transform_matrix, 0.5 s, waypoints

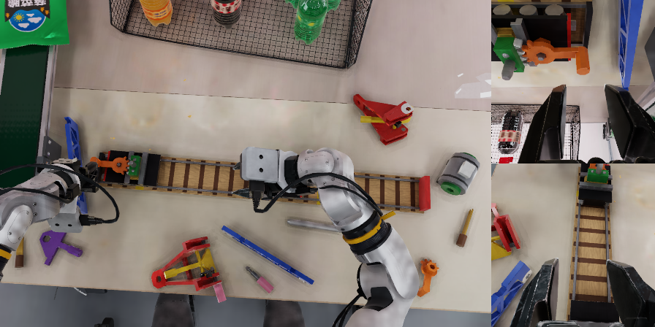R 304 -11 130, 0 77 -64, 100 2 3, 37. L 325 263 103, 51 -2 -86, 4 100 1, 29. Camera 139 -29 850, 26 1 -97, 3 -100 0
right matrix: -0.033 0.999 0.001 0.304 0.636 0.020 0.771 -0.011 0.771 0.026 -0.637 0.130; gripper: 0.037
left matrix: -0.861 0.041 0.506 0.325 0.038 0.999 -0.016 0.263 -0.506 0.005 -0.862 0.103; gripper: 0.029

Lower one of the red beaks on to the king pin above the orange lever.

right matrix: -0.157 0.975 -0.158 0.193 0.732 0.222 0.644 0.045 0.663 -0.015 -0.748 0.131; gripper: 0.036
